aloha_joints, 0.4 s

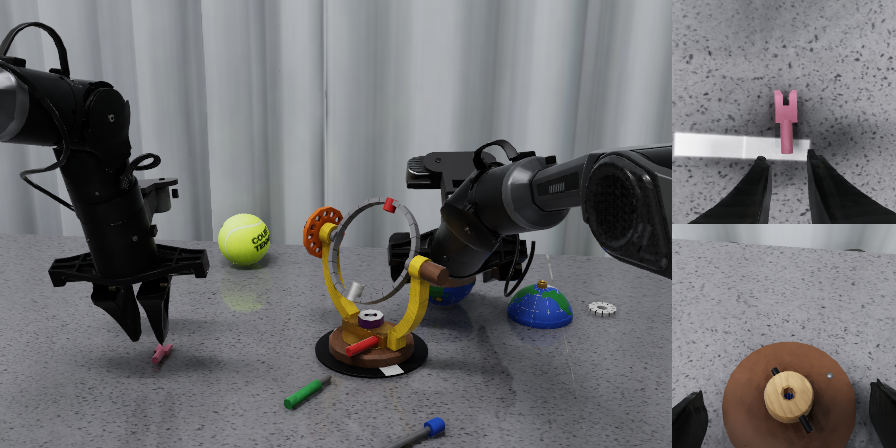R joints 27 120 -94 -38 19 48, 557 -96 46, 77 14 -62, 18 -98 0, 87. L joints -17 99 -78 0 57 -21, 375 191 45, 26 -7 -96, 6 -99 9, 19. Camera -311 -83 391, 94 12 -32, 13 -99 0
[-0.290, 1.728, -1.361, 0.004, 0.995, -0.365, 0.19, 0.466, 2.090, -1.634, -0.655, 0.332, 0.842, 0.87]

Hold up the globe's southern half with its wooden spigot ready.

[-0.290, 1.728, -1.361, 0.004, 0.995, -0.365, 0.20, 0.460, 2.147, -1.692, -0.631, 0.337, 0.815, 0.88]
